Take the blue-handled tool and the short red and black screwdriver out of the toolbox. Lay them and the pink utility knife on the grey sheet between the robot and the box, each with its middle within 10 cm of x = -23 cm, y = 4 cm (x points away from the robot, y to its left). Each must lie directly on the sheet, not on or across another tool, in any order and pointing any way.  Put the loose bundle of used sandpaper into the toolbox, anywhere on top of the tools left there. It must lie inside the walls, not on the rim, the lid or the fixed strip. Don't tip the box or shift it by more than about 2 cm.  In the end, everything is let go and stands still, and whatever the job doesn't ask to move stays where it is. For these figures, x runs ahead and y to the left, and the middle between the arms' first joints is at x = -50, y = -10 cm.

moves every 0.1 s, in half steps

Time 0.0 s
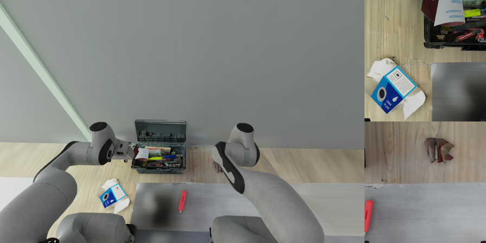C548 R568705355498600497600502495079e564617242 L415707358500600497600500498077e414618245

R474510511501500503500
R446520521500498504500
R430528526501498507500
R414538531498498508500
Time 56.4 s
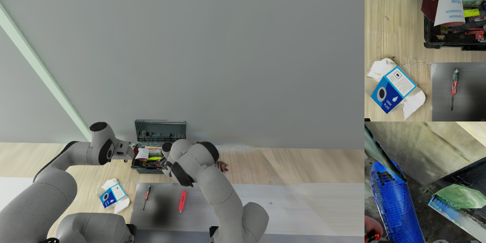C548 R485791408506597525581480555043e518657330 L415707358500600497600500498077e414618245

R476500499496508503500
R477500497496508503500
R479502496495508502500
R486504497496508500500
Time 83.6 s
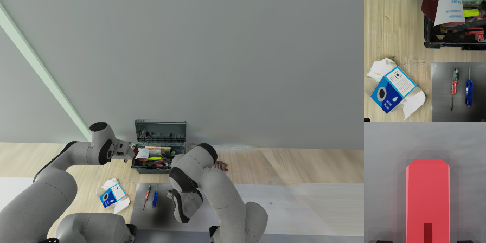C548 R505803333500600500597500477045e515650322 L415707358500600497600500498077e414618245

R500494500500500500491
R500494500500500500491
R501494498500500500491
R504496497500500500491
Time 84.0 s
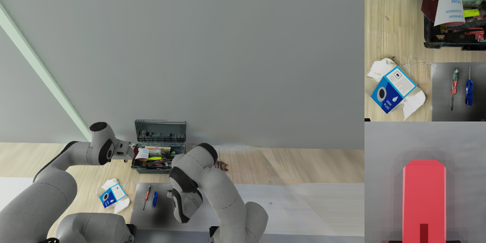C548 R504802333500600500597500477029e516649322 L415707358500600497600500498077e414618245

R505498496500500500495
R505498496501500498495
R504478497500500500495
R503460499500500500506
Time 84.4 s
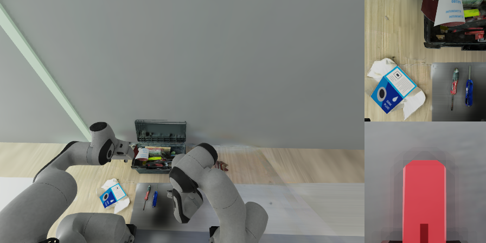C548 R505802333500600500597500477029e516648321 L415707358500600497600500498077e414618245

R503436499
R503416499
R503430499
R503452499
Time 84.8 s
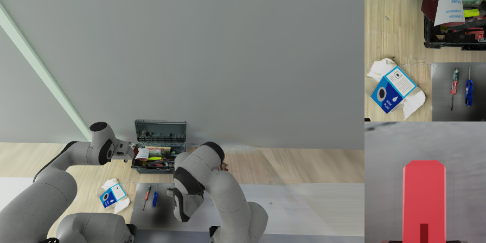C548 R505793333500600500597500477029e520640317 L415707358500600497600500498077e414618245

R504476497
R504494497
R504504497
R501506498
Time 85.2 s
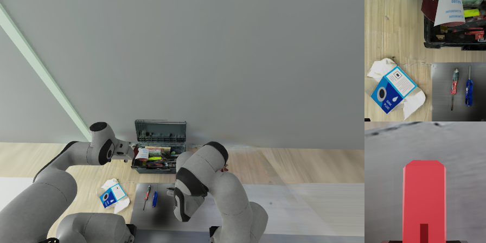C548 R505790333500600500597500477029e522637315 L415707358500600497600500498077e414618245

R500506500
R499504502
R497504501
R497504501
R497504501
R497504501
R497504501
R497504501
R473502508500496500500
R450500517500492500500
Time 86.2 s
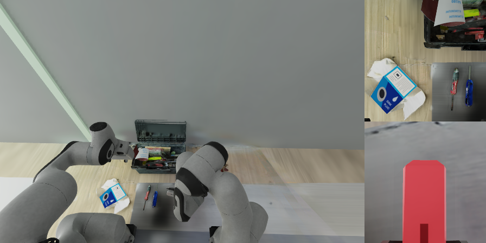C548 R504790333500600500598500478029e522637315 L415707358500600497600500498077e414618245

R423498525500488500500
R408494529500486500500
R408494529501486498500
R408494529503484499500
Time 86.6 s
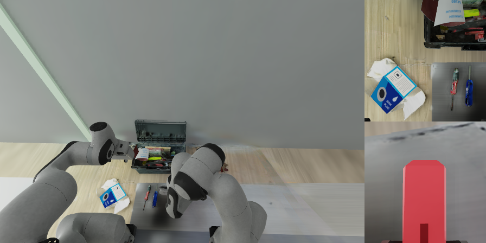C548 R493789336500600499599500484029e520637313 L415707358500600497600500498077e414618245

R409494531503484499500
R417496533503484499500
R425516535501486498500
R436534536501486498500
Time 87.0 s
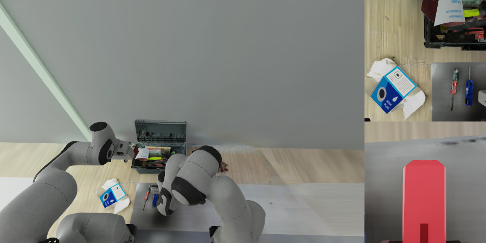C548 R478787339500600499600500492029e517638310 L415707358500600497600500498077e414618245

R447548533501488498500
R464546526501492498500
R479550518
R491546513
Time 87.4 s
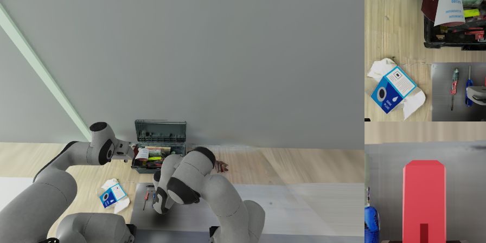C548 R473793341500600499600500496029e513643312 L415707358500600497600500498077e414618245

R496542512
R498538512
R496528512
R495526513
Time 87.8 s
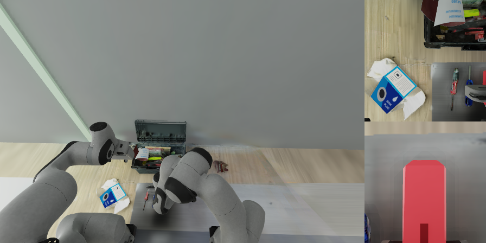C548 R473797341501600498600499496029e511647314 L415707358500600497600500498077e414618245

R495524513
R495524513
R498524512
R498524512
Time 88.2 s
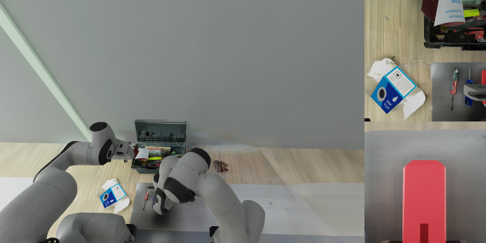C548 R473799341501600498600499496029e510649315 L415707358500600497600500498077e414618245

R498520512505498503514
R498516512505498503513
R496510512505498503510
R498508512
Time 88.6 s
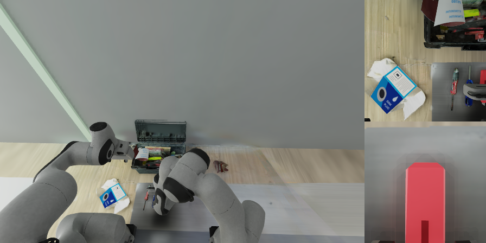C548 R473801341501600498600499496042e509650315 L415707358500600497600500498077e414618245

R498508512
R498508512
R499508511
R500506509
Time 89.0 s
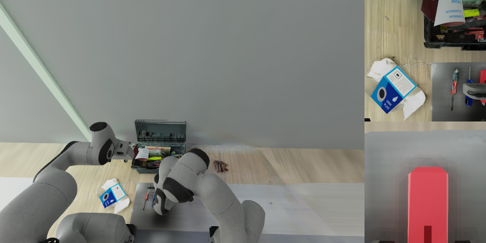C548 R473801342500600500600500496042e509651315 L415707358500600497600500498077e414618245

R502504505
hold
hold
hold
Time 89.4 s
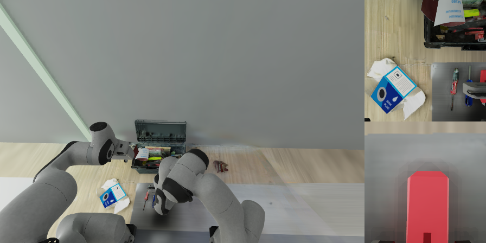C548 R473802342500600500600500497042e508651315 L415707358500600497600500498077e414618245

hold
R498472499
R498448499
R507406499498500499500
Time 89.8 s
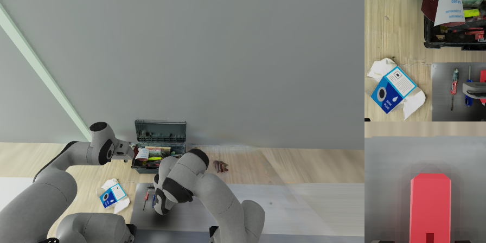C548 R472801343499600501600501498042e509650315 L415707358500600497600500498077e414618245

R515368497499498497500
R552374496497488496506
R585392493497480496506
R609420490497474496506
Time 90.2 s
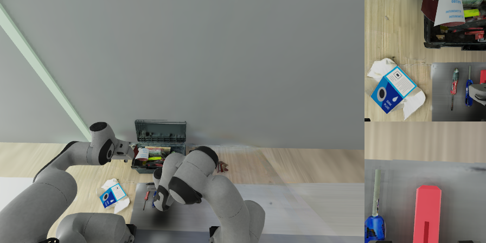C548 R475787345500600502600500504046e516640312 L415707358500600497600500498077e414618245

R625446491496472498508
R625458493496470498508
R620464495497468501505
R614464494497468501508
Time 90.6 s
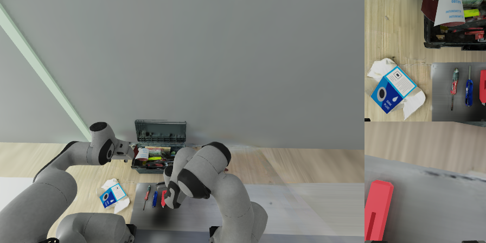C548 R491784346501600501598499519053e525634314 L415707358500600497600500498077e414618245

R610462492497468501508
R608460491497468501506
R607458493499468502519
R609458494499468502519
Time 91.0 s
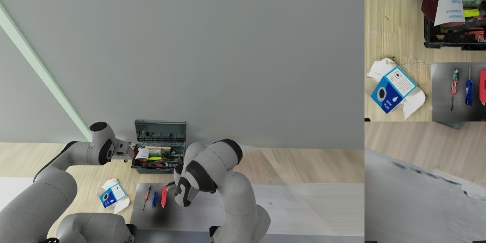C548 R506782348501600500594499535073e533631316 L415707358500600497600500498077e414618245

R609460494499468502510
R608462496499468502500
R608464500499468502500
R607464502502468501500
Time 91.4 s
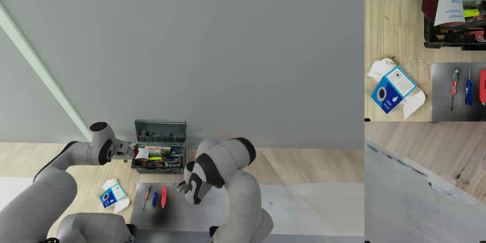C548 R521780350501600500587500550077e542628318 L415707358500600497600500498077e414618245

R605468507502466501500
R603470511502466501500
R597472513499466502500
R595476521499466502500
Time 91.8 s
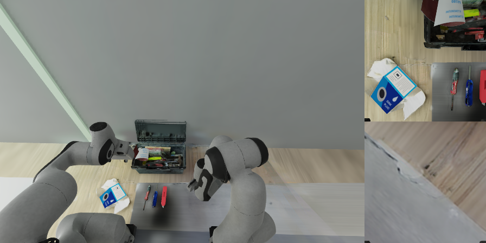C548 R536779354501600500576499565077e552627320 L415707358500600497600500498077e414618245

R593478524499468502500
R589480529500468500500
R583484539500466500500
R580488546499466497500
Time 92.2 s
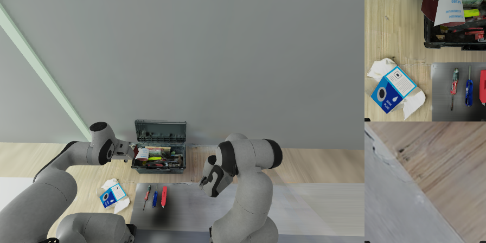C548 R548778359499600501566500575077e561627322 L415707358500600497600500498077e414618245

R575492551499466497500
R575498555498466499500
R572504556498466499500
R571510558496468500500
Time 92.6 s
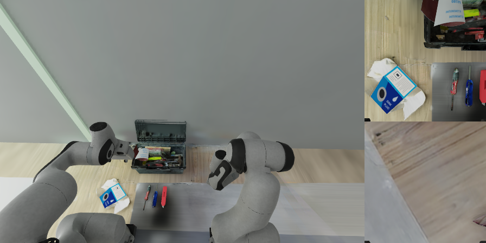C548 R560777367500600502553498585077e571627322 L415707358500600497600500498077e414618245

R570518559496468500500
R568520560496468500500
R567522562495468502500
R567522562495466502500
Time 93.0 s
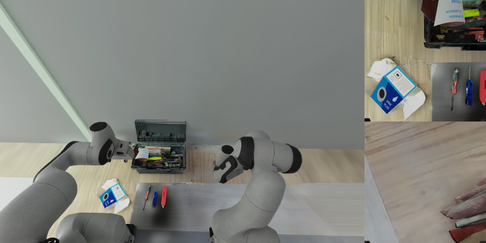C548 R572778376501600502539498592077e580630324 L415707358500600497600500498077e414618245

R567520562496468503500
R562518558496470503500
R547516545497476501500
R537514537497480501500
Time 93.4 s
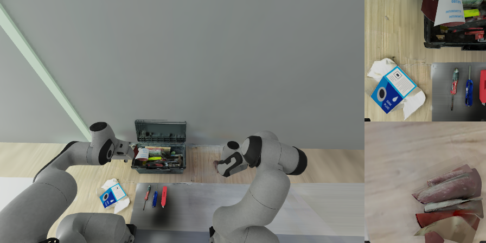C548 R582780385501600501524498597077e588635326 L415707358500600497600500498077e414618245

R527510530497482501500
R525508526496484503500
R522504523496486503500
R522504518496490503500
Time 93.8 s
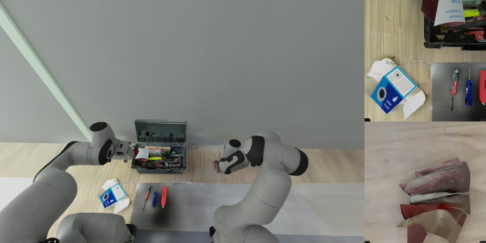C548 R587781390501600502516498599077e591637327 L415707358500600497600500498077e414618245

R519504515496490503500
R516504513496492503500
R514502512497492501500
R513502514497492501500
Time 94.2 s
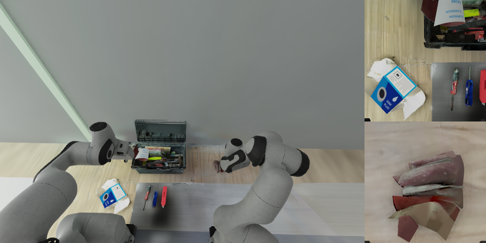C548 R589782392501600502513498599077e593639327 L415707358500600497600500498077e414618245

R511502510497492501500
R506502505496494503500
R504500502
hold
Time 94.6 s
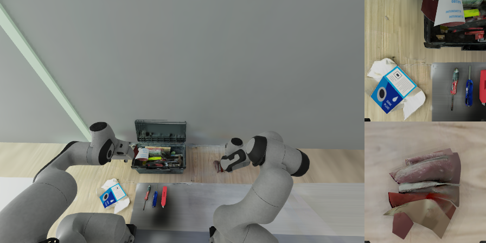C548 R590782393501600501511498599077e594639328 L415707358500600497600500498077e414618245

hold
hold
hold
hold
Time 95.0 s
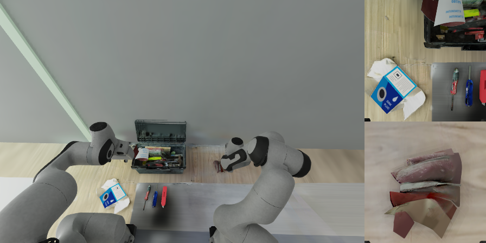C548 R590782393500600500510500600077e595639327 L415707358500600497600500498077e414618245

hold
hold
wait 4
R482510500500502500500
R464520499500504500500
